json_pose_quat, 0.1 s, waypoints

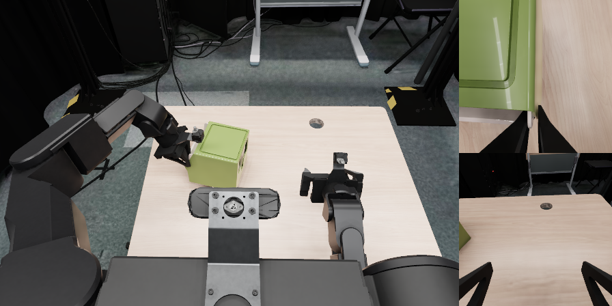R 443 -222 125, 92 2 -39, 1 -100 -3, 99. L 496 147 95, -11 -42 -90, -97 23 1, 9. Camera -94 -10 846, 64 4 -77, 3 -100 -3
{"right": {"position": [0.443, -0.222, 0.125], "rotation": [0.014, -0.834, 0.005, -0.551], "gripper": 0.099}, "left": {"position": [0.496, 0.147, 0.095], "rotation": [0.179, 0.607, -0.762, 0.133], "gripper": 0.009}}

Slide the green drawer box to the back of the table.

{"right": {"position": [0.445, -0.222, 0.125], "rotation": [0.000, -0.839, -0.014, -0.544]}, "left": {"position": [0.496, 0.147, 0.105], "rotation": [0.152, 0.667, -0.715, 0.142], "gripper": 0.000}}
